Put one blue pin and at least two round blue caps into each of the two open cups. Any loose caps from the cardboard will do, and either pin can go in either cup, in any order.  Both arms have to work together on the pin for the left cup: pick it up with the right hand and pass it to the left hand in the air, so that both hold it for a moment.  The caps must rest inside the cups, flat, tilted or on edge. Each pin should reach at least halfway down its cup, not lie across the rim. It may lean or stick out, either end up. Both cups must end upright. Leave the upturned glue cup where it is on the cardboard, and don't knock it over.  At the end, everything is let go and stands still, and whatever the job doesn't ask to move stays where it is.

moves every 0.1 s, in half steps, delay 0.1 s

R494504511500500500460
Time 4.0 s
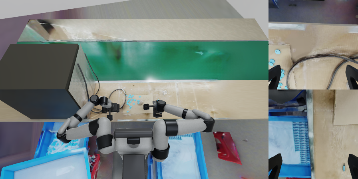C559 R549796378501600499501501600089e602708325 L458797378505600498400505496089e397740318

R486506520500500500460 L503500497
R469512548500498500460 L503500497
R456516571502496501480
R441522589504496501500e455540579
R432526594501494503500e443542583
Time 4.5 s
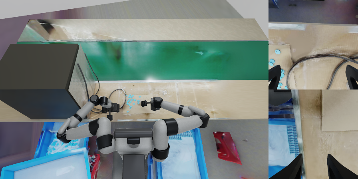C559 R544800388501600499501501600033e597714334 L458797378505600498400505496089e397740318

R428524599501492503500
R424524600501490503500
R423524601503492503500
R421526596501492503500
R422530593501492503500
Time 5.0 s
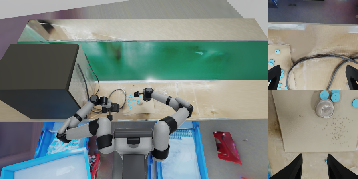C559 R530807414502600500497500600033e581725352 L458797378505600498400505496089e397740318

R423530591500492504500
R439542567500494504500
R452552542
R471556515
R483546504
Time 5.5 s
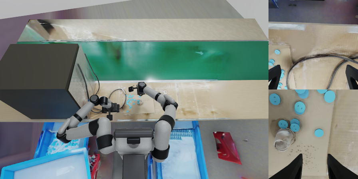C559 R518817431501600499494501600033e563734362 L458797378505600498400505496089e397740318

R490526503
R492514505
R491504507
R492500505
R492498503
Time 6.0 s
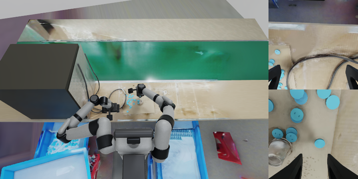C559 R517823431501600499494501600033e560738362 L458797378505600498400505496089e397740318

R493496506
R494498504
R494496504
R494498504
R497498503
R496498500
hold
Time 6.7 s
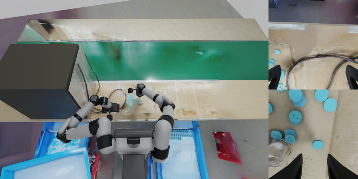C559 R517823432500600500494500600033e560738362 L458797378505600498400505496089e397740318

hold
R502504501
R504510501
R501512503
R501512503
R499510504
R499510502
